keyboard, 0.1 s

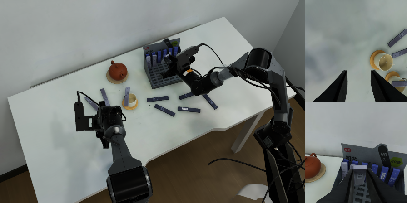R 70 959 836, -53 21 82, 83 -7 56, 17. L -185 957 497, -28 92 27, -13 -32 94, 31. Camera 1123, 0 84 54, 100 0 0

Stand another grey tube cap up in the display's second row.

R> d2 w4 k2 e3 j3 x15
